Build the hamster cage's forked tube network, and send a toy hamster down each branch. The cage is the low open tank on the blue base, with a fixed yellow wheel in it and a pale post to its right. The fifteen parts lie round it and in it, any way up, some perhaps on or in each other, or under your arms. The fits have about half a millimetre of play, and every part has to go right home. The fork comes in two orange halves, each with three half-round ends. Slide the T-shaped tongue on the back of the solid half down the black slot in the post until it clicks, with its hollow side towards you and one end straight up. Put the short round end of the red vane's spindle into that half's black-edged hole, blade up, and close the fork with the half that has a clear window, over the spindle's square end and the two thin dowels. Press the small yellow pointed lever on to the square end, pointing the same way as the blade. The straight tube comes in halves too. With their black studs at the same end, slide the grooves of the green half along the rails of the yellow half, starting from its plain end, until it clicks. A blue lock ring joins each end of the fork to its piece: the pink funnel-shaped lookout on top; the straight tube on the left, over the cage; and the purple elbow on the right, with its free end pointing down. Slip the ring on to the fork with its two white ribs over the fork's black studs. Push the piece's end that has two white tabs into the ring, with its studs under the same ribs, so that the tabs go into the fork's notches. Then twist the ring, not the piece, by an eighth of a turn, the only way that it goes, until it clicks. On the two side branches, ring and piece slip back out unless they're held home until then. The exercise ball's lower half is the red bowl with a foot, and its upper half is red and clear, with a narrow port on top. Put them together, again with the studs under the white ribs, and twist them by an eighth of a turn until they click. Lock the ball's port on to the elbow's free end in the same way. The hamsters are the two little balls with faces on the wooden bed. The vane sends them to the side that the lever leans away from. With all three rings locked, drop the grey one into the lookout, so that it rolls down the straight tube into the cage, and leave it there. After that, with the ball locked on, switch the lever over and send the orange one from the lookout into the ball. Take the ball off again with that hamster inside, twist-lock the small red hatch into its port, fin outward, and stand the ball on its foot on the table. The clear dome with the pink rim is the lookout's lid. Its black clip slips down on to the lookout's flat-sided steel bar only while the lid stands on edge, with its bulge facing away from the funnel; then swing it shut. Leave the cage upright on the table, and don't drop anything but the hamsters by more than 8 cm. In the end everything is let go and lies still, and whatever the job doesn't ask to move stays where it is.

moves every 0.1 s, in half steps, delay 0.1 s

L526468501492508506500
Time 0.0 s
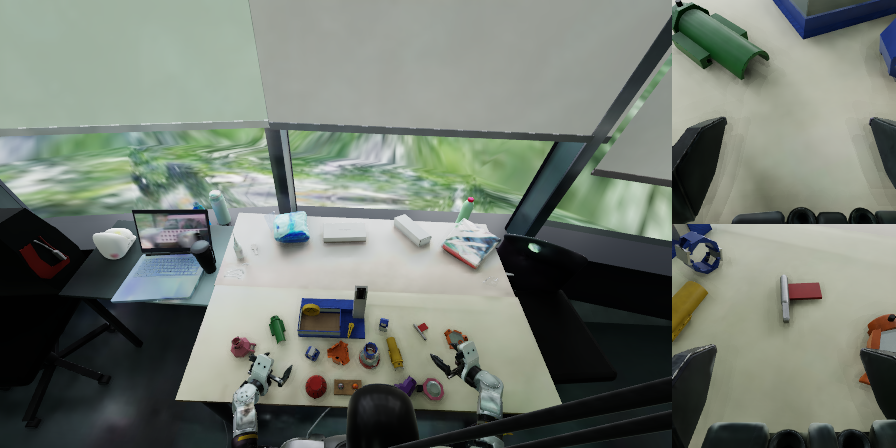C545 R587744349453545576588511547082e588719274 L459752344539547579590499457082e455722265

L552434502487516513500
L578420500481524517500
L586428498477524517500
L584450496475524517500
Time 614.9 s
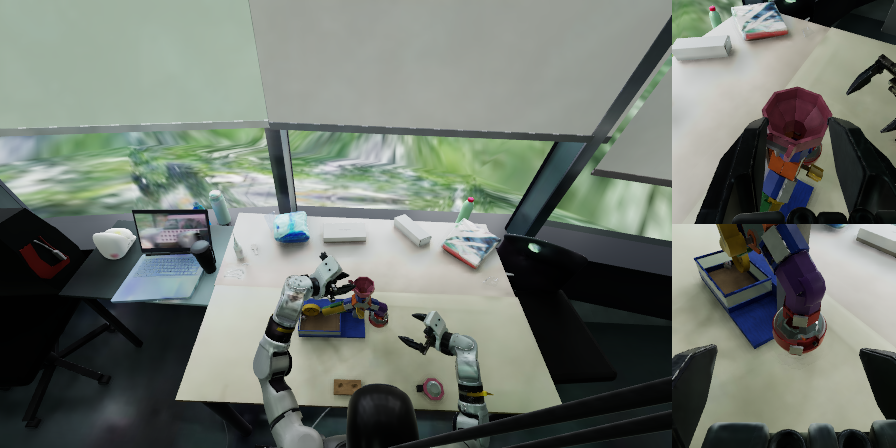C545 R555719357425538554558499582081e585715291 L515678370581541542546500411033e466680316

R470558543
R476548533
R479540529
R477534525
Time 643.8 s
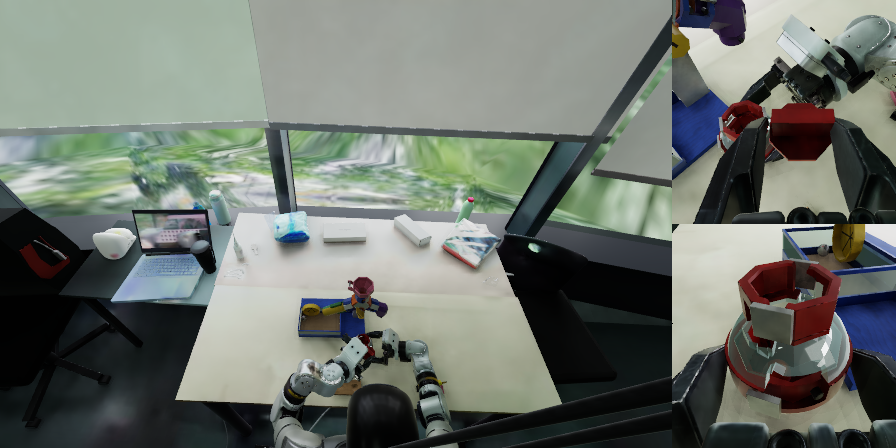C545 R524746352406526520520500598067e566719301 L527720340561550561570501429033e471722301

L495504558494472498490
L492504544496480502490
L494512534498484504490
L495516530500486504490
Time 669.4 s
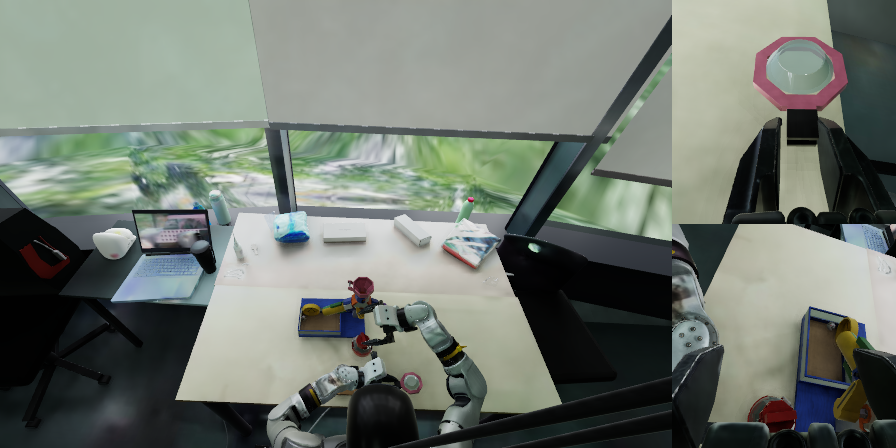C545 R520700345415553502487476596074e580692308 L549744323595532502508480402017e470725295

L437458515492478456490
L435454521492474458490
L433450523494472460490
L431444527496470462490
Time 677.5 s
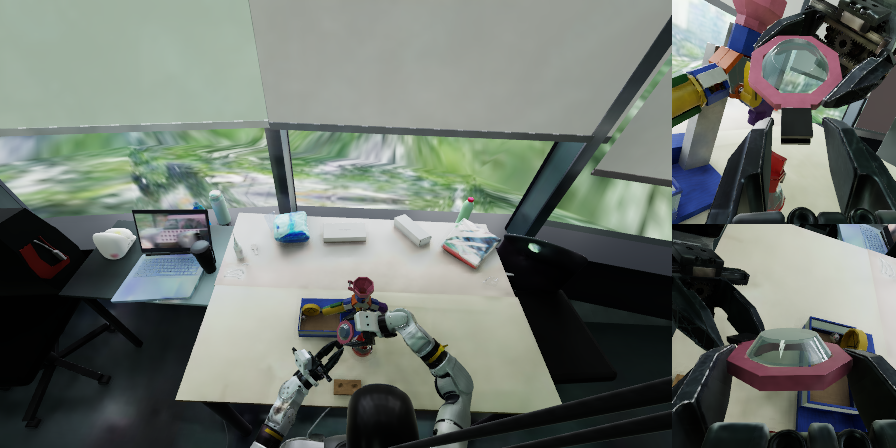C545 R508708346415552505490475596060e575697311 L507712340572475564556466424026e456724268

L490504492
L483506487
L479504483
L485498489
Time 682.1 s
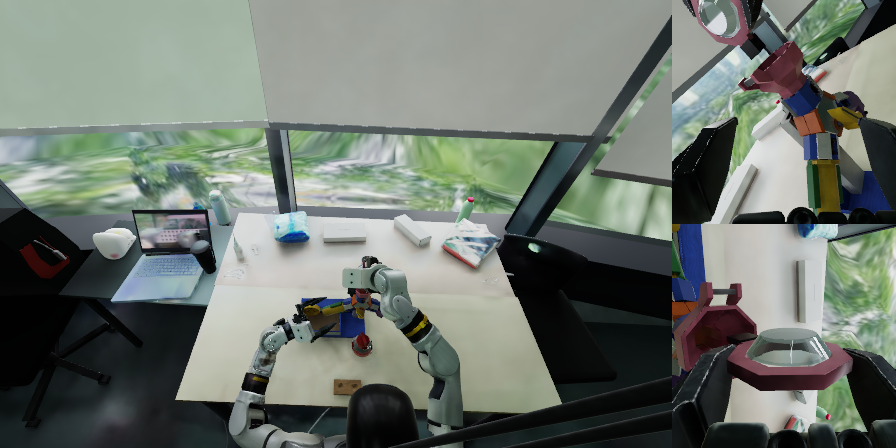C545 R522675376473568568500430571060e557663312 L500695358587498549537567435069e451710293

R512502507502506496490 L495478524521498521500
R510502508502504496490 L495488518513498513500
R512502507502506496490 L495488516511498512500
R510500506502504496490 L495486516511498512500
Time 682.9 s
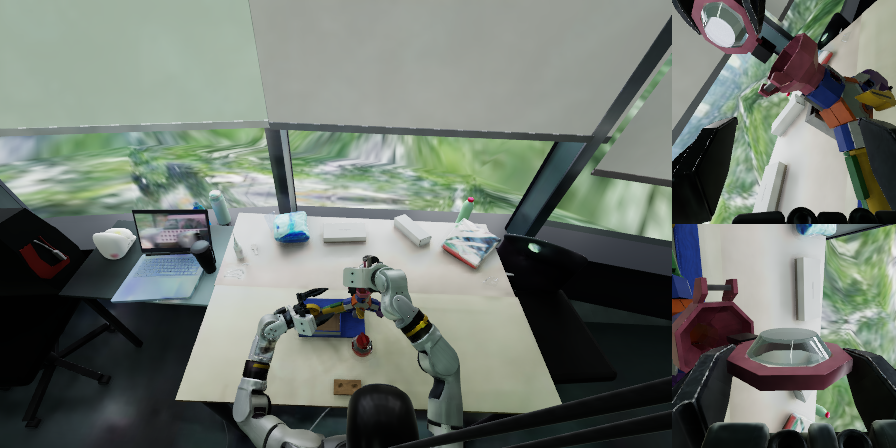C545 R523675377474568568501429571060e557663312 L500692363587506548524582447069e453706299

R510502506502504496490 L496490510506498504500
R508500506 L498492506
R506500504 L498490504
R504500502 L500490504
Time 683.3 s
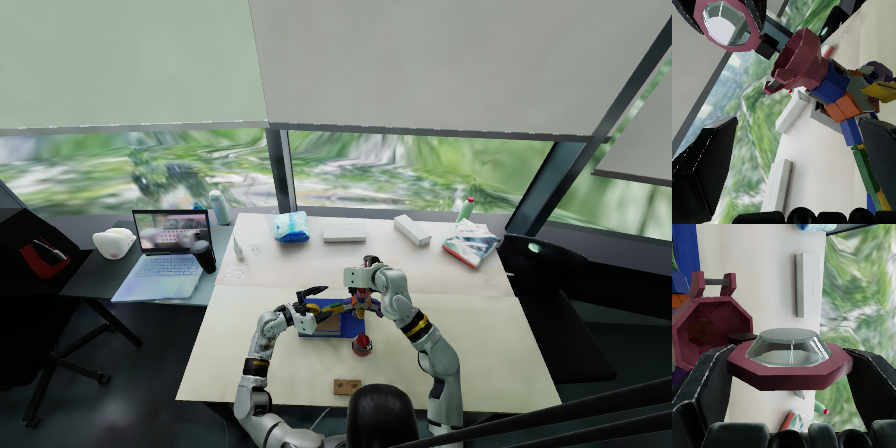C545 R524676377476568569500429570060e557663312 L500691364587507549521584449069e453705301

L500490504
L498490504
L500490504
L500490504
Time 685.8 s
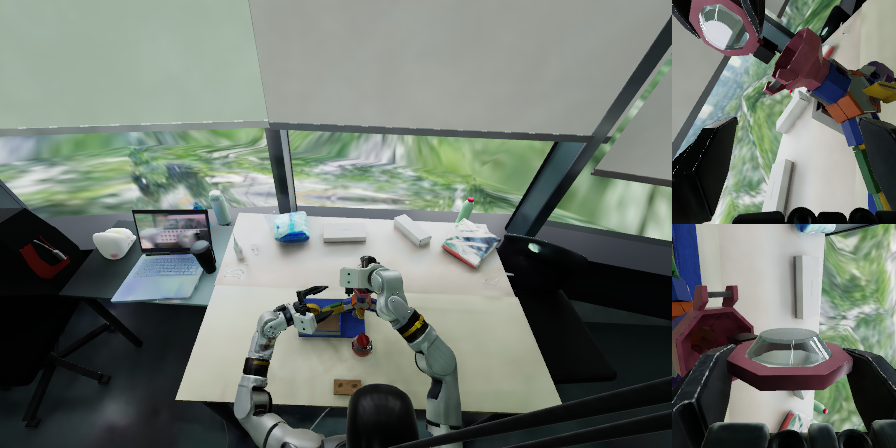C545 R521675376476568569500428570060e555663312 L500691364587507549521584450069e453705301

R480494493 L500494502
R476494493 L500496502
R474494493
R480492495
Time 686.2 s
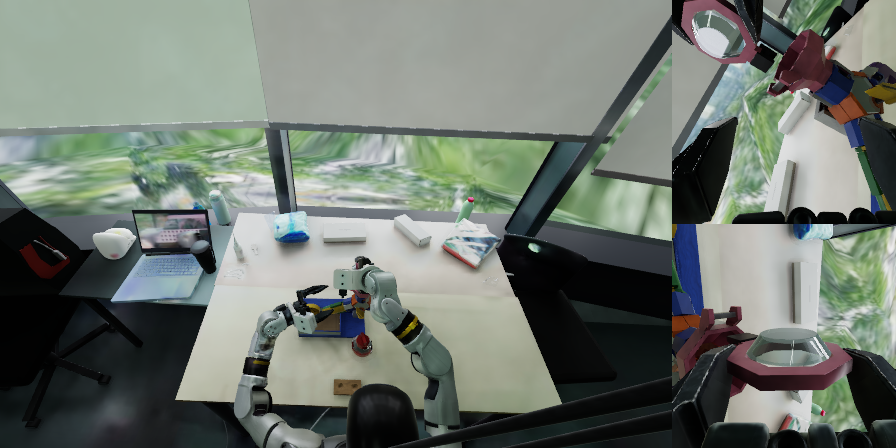C545 R517675375476567570500428569060e552662312 L500690364587507549522584450069e453705301

R484492495504500500490
R482494495
R480494493
R484496495
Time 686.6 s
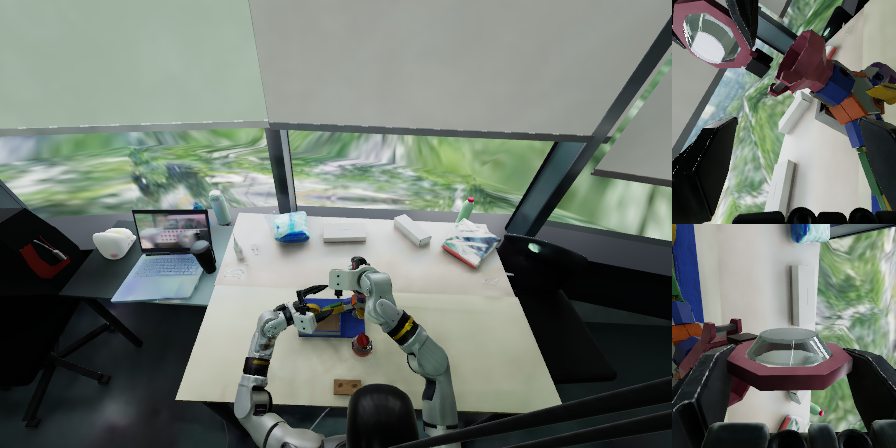C545 R514674375476566571500427568060e550662312 L500690364587506549522584450069e453705301

R492496498
R498498500
R496498498
R496498498
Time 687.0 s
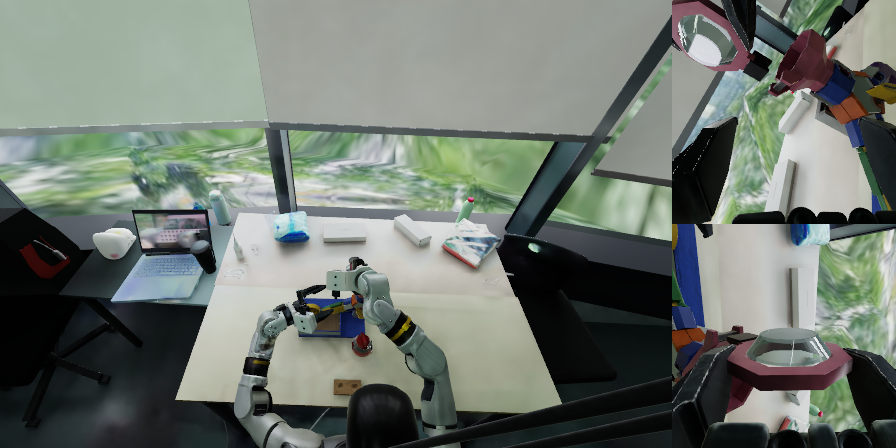C545 R513674374476566571500427568060e549662312 L500690364587507549522584451069e453705301

R496498498
R496496498
R496498498
R496498498
R496496498
R496498498
R496498498
R496498498
R496498498
R496498498
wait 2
R498492500
R500486500
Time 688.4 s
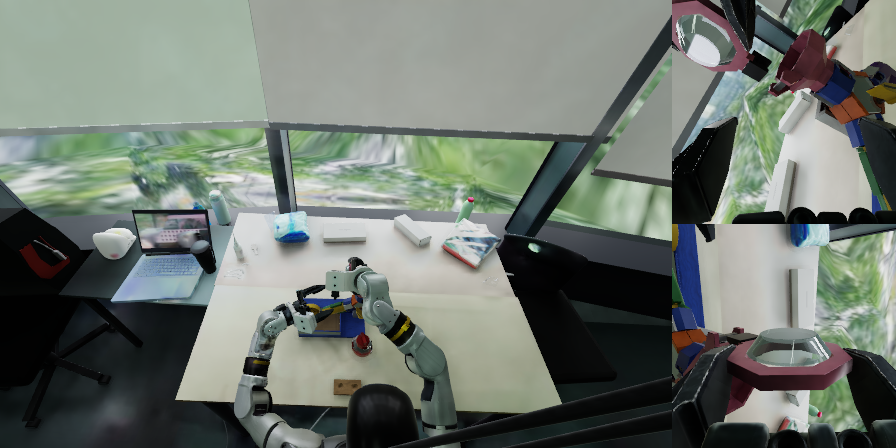C545 R513673374476566571500427568060e549662311 L500690364587507549522584451069e453705301

R502482500
R502482500
R502490500
hold
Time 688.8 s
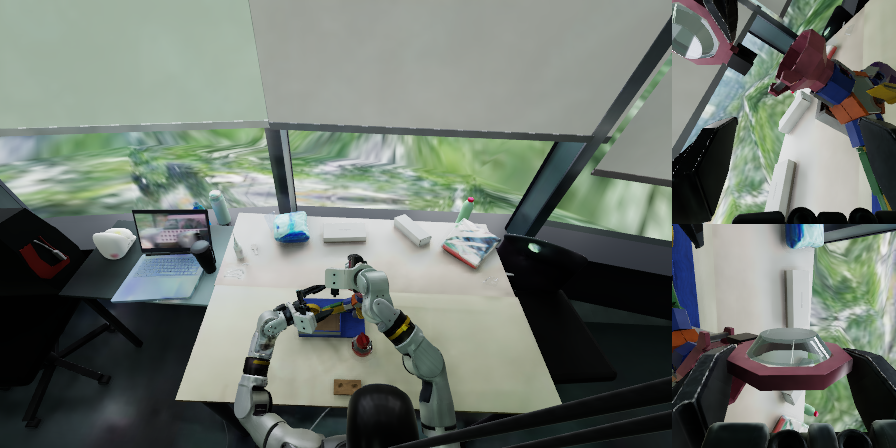C545 R513670374476565572499426567060e547660310 L500690364587507549522584451069e453705301

hold
hold
hold
R502510502
R502516502
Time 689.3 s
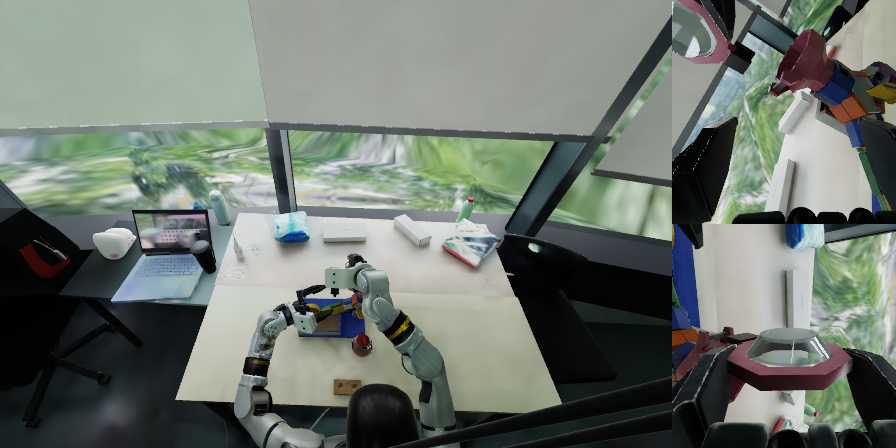C545 R513670374476566571499426568060e547660310 L500690364587507549522584451069e453705301

R502518502
R500518502
R500512502
R500514500
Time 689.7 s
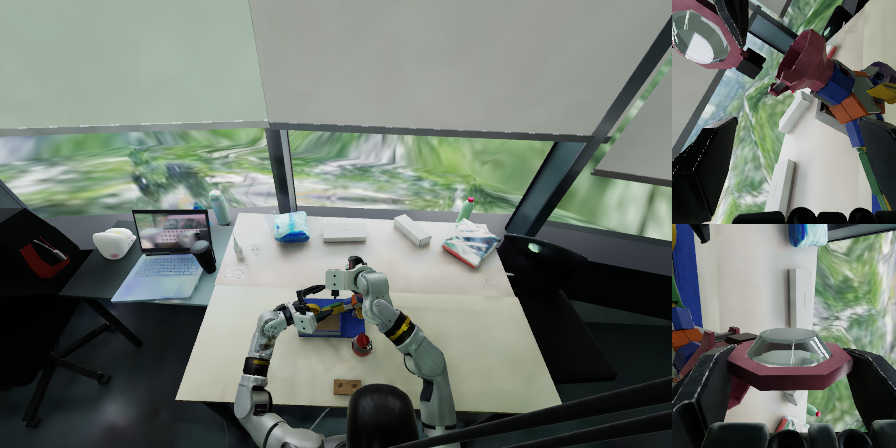C545 R513673374476566571499427568060e549661311 L500690364587507549522584451069e453705301

R500516502
R500514502
R500508500
R500504500
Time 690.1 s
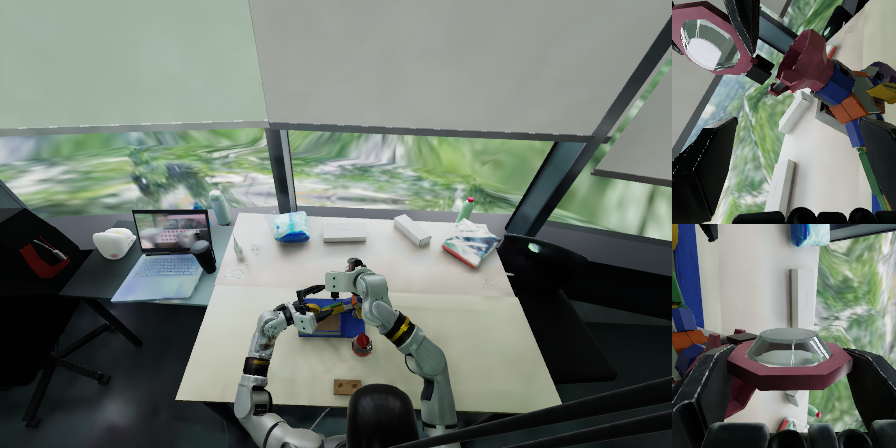C545 R513674374476566571499426568060e550662312 L500690364587507549522584451069e453705301

R502504500
R502504500
R500504500
R500504502
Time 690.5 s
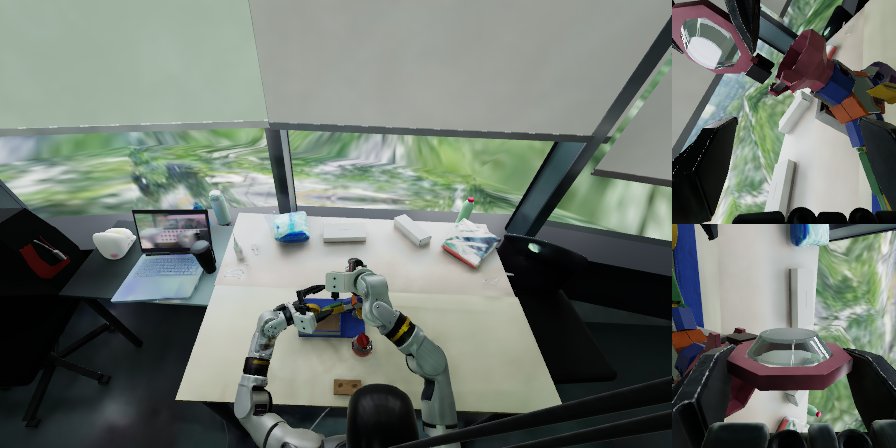C545 R513674374476566571499426567060e550662312 L500690364587507549522584451069e453705301

R500504502
R500504500
R498504500
R498504500
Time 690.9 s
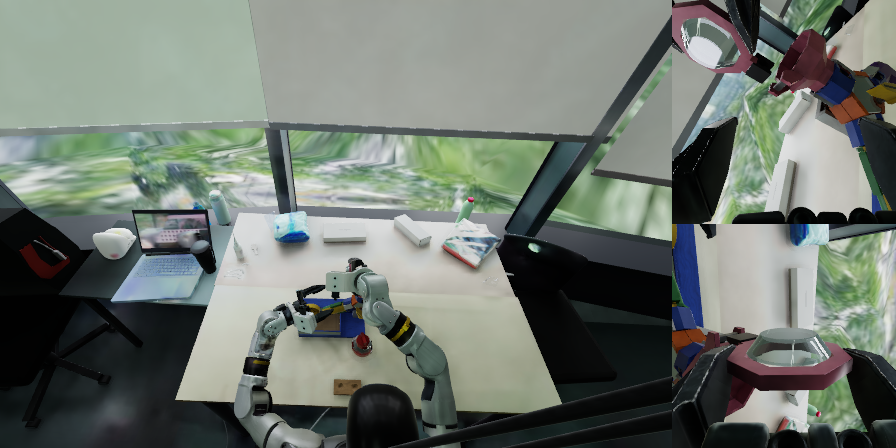C545 R513674374476566572499426567060e550662312 L500690364587507549522584451069e453705301

R498504500
R498504500
R498504500
R498504500
R498504500
R498504500
R498504500
R498504498
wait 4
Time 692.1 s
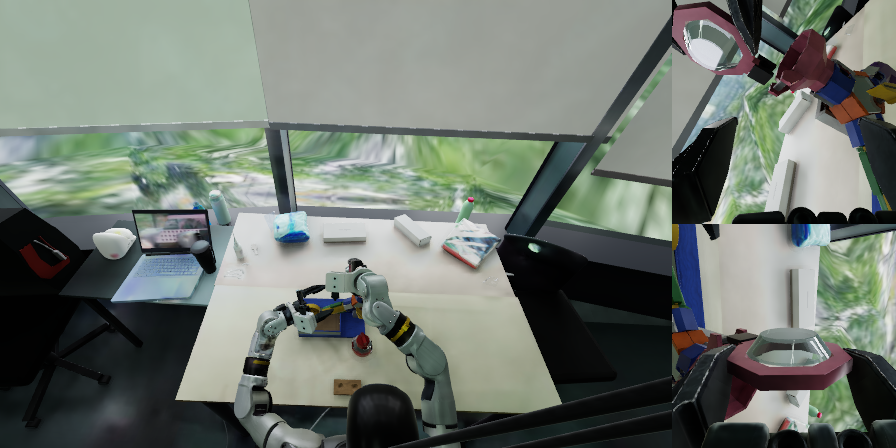C545 R513675374476566571499427568060e550663312 L500690364587507549522584451069e453705301

hold
R500502502
R500506502500498502490
R502510502
R498512498
R498510498
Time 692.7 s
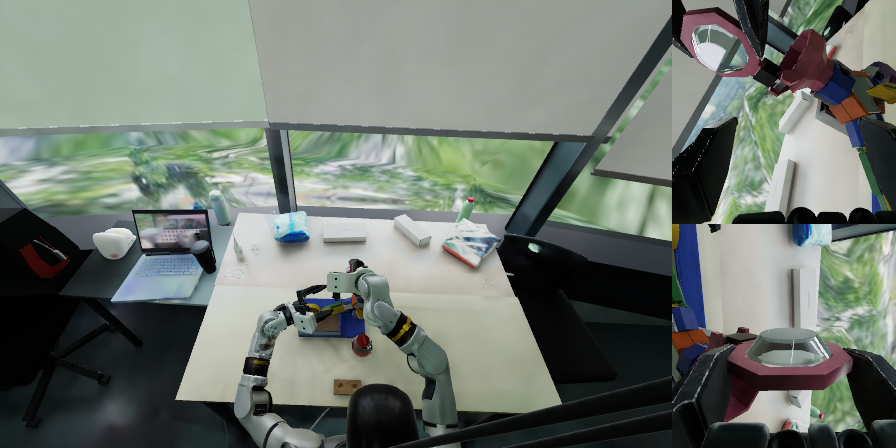C545 R513677375475566571500427568060e551664313 L500690364587507549522584451069e453705301

R498510500
R500506500
hold
hold
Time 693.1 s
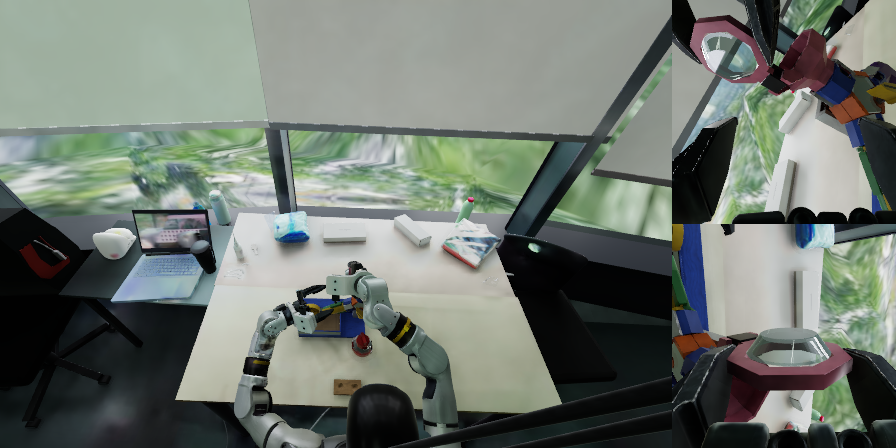C545 R513678374475566571499427568060e552665313 L500690364587507549522584451069e453705301

hold
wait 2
R500504500
R500510500
R500510500
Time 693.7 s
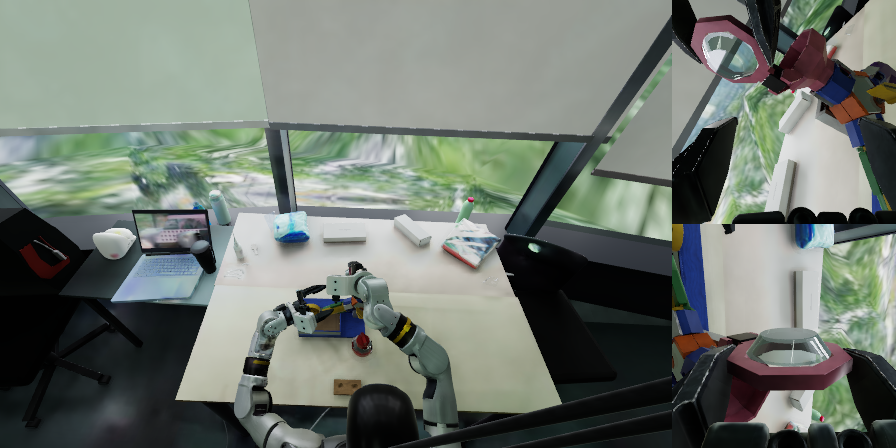C545 R513679374474566571499427568060e552665313 L500690364587507549522584451069e453705301

R500510500
R500510500
R500512498498500500490
R500512498
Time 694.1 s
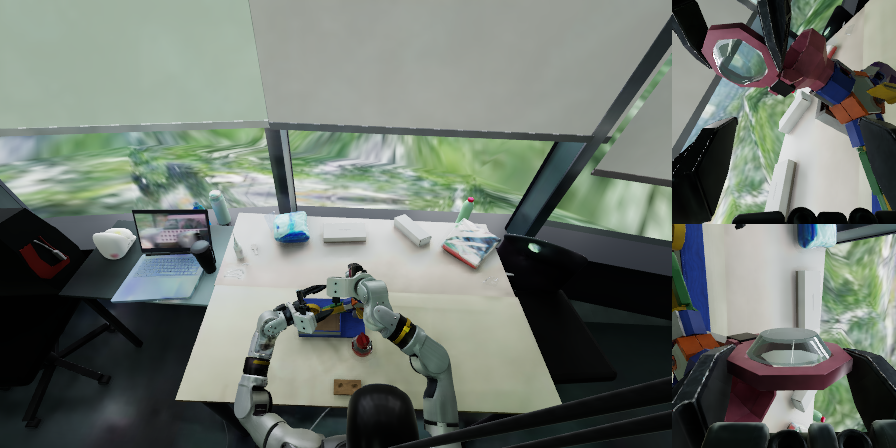C545 R513681374474566571499426568060e553666314 L500690364587507549522584451069e453705301

R500510498
R502508500
R502508500
R502508500
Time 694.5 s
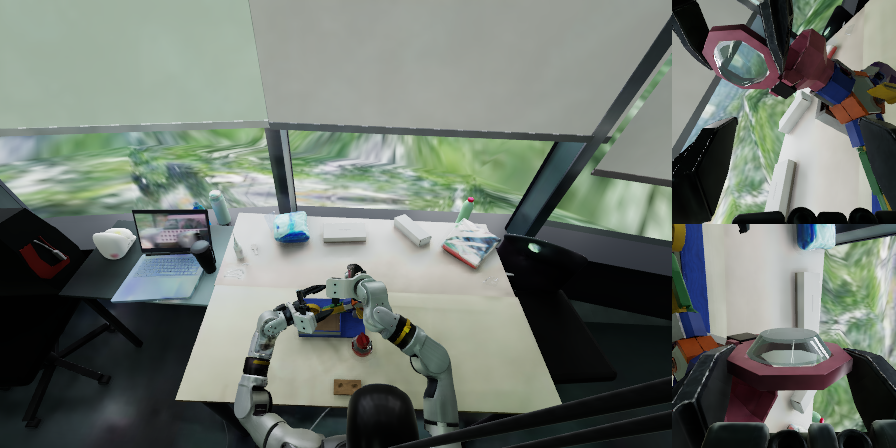C545 R513681374474565571499426567060e553666314 L500690364587507549522584451069e453705301

R502508500
R502508500
R502508500
R502508500
R502506500
R502506500
R502506500
R502506500
R502506500
R502506500
R502506500
R502506500
R502506500
R502506500
R506506500497500514490
R510506500497500528490
R512506497498498538490
R512506497498498542490
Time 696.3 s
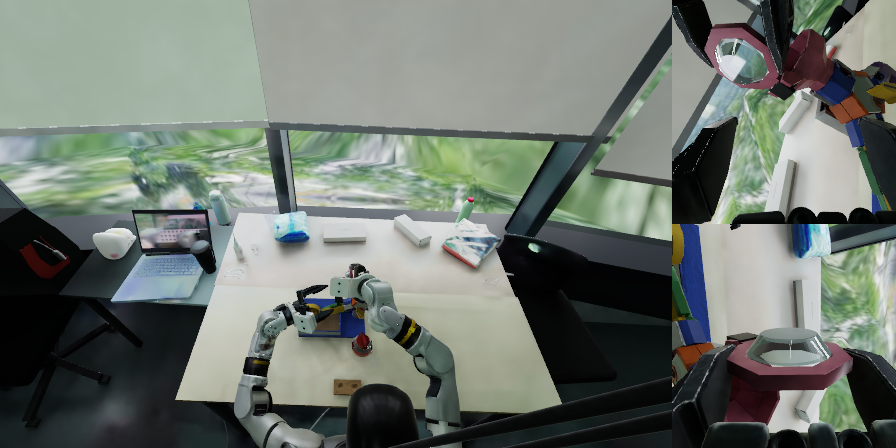C545 R513681375466562571506426567060e557669314 L500690364587507549522584451069e453705301

R512504497498498542490
R514504495498500542490
R514504495498500542490
R514502495498498544490
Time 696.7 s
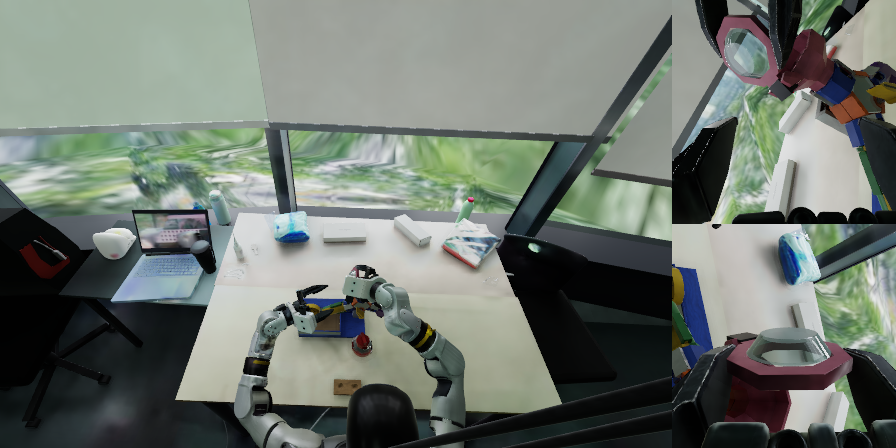C545 R515681375450551570524430567060e565676315 L500690364587507549522584451069e453705301

R514500495498498544490
R514500495498498544490
R514500495500498544490
R512500497502498546490
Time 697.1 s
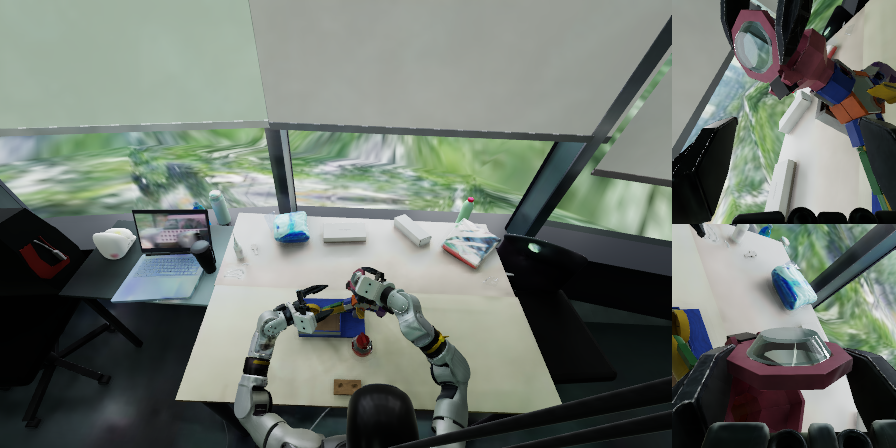C545 R518682374438536569541440569060e571686314 L500690364587507549522584451069e453705301

R512500497502498546490
R512498497502500546490
R512498497502500544490
R510498498504498544490
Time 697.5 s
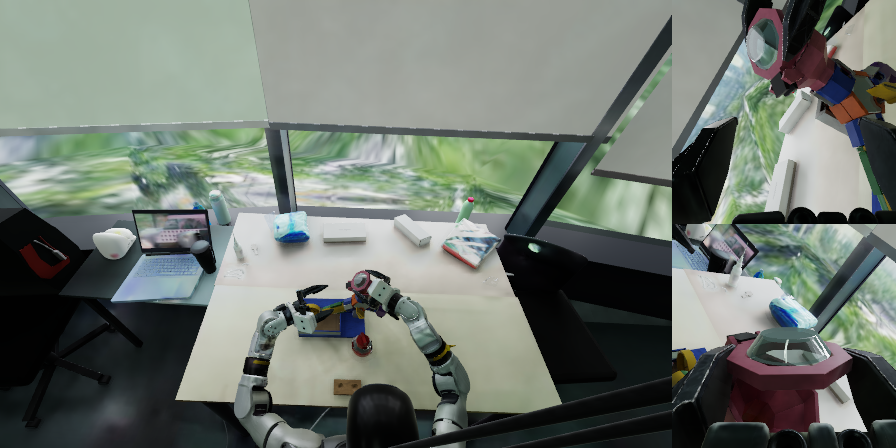C545 R519684374429517569556454569060e573697311 L500690364587507549522584451069e453705301

R506496500503498530490
R502494500503500514490
R500500500500500500490
hold
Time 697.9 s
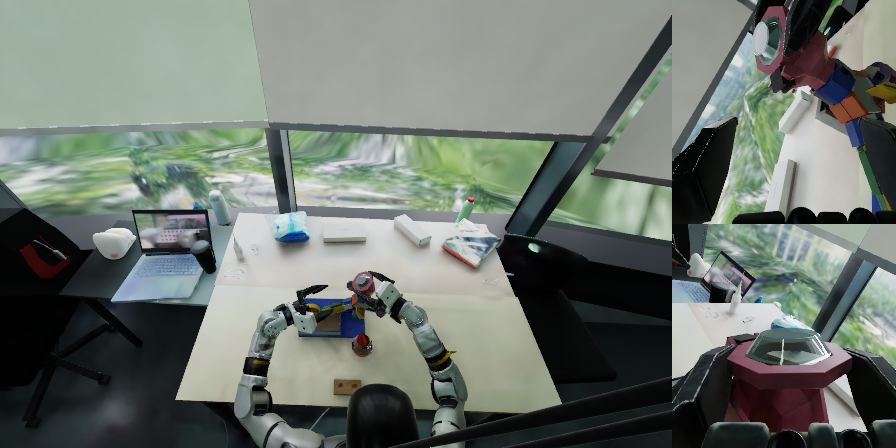C545 R521684374427506568561463570060e573703309 L500690364587507549522584451069e453705301

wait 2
R500498500
R500496498
R500496498500500500515
R500496498500500500515
R500496498500500500512
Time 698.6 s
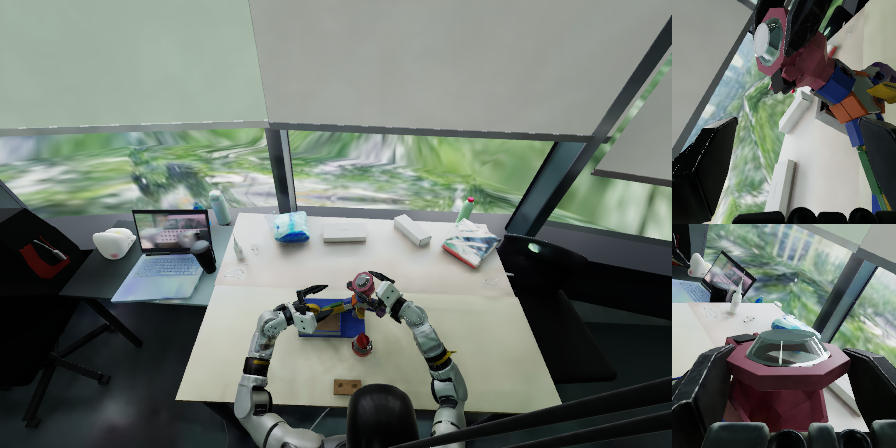C545 R521685374427507568561463570066e573703309 L500690364587507549522584451069e453705301

R496488496
R494482494506498502500
R494482494506498502500
R494482494506498502500
R494480494506498502500
R494480494506498502500
R494482494506498502500
R494482494506498502500
R505478486506498502500
R515476477506498502500
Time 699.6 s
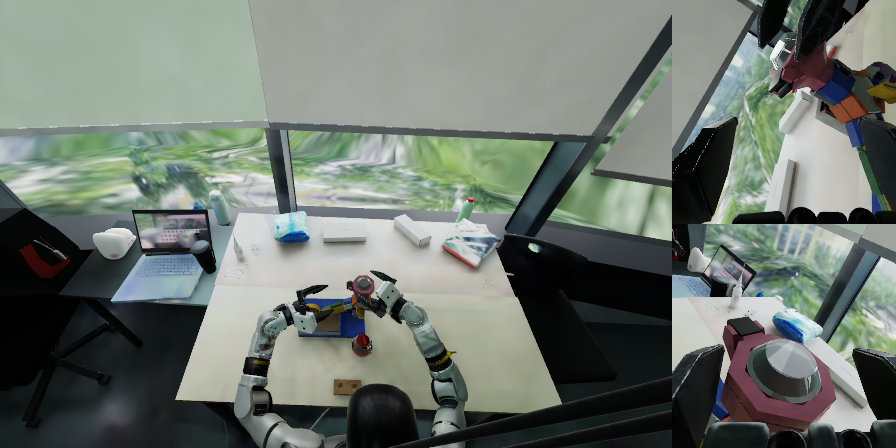C545 R521686374427509568561464570073e574703309 L500690364587507549522584451069e453705301

R525474469506500502500
R522474467506498502500
R517474471506498502500
R513476475506498504500
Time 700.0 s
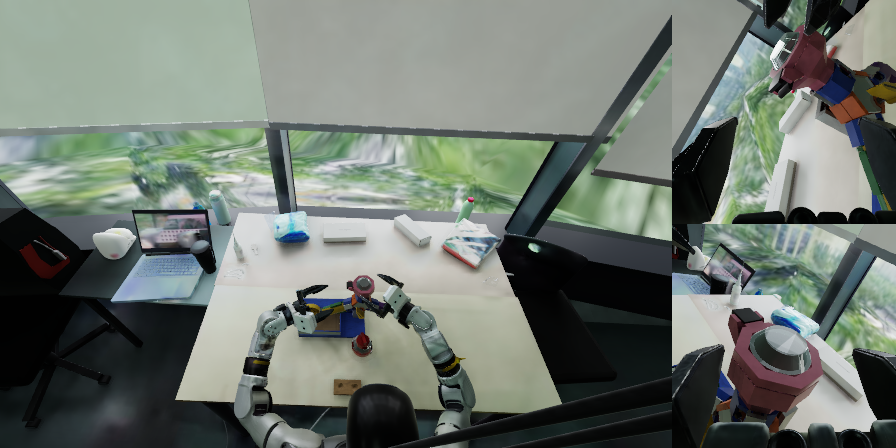C545 R526685370428509569562464570073e578703306 L500690364587507549522584451069e453705301

R511478477504498504500
R511480481
R511480483
R509482484
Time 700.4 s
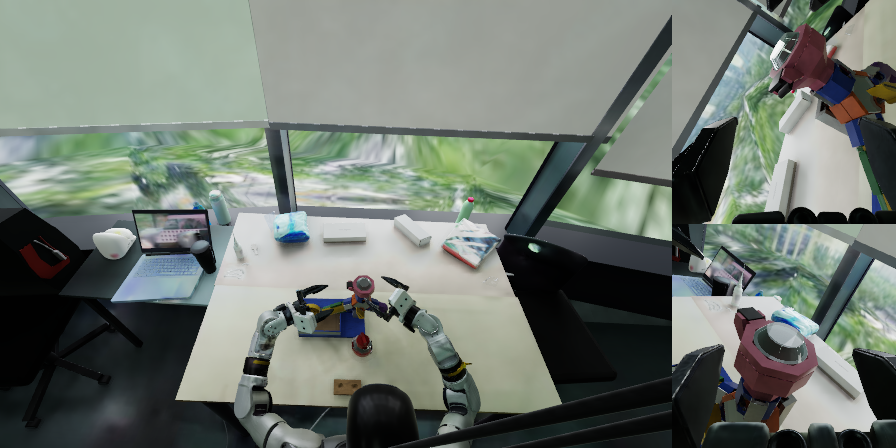C545 R529684368428508568562464570073e580704305 L500690364587507549522584451069e453705301

R509482484
R509484484
R505486488
R502486492
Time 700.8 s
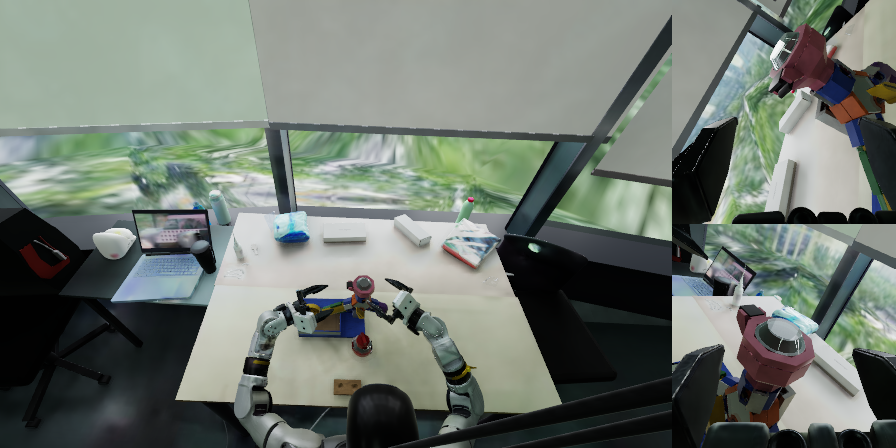C545 R531683366427508568562464570073e582704303 L500690364587507549522584451069e453705301

R500486494
R500486496
R500488496
R498488496
R498488496
R500488496
R498486496
R500488498
R500488496
R498486496
R500486496
R500486498
R498486496
R498486496
R498486496
R498486496
R498486498506498500500
R498486498
R500488498
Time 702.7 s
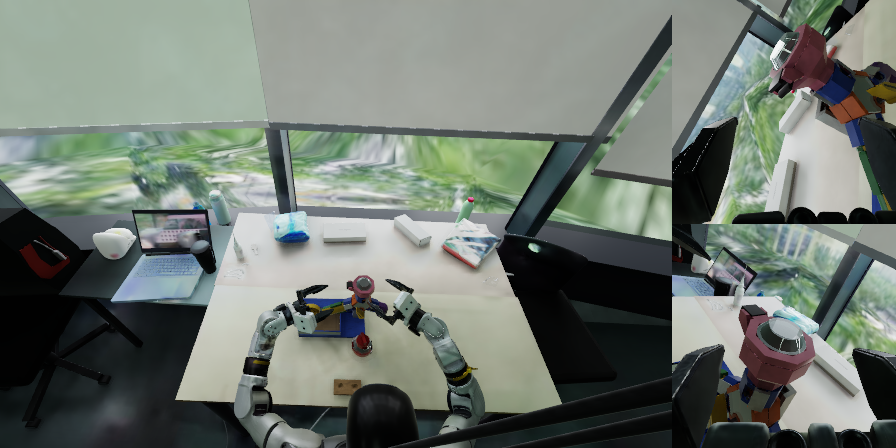C545 R531683365427508568561464570073e582704303 L500690364587507549522584451069e453705301

R500490498
R500490500
R500492498
R500492500
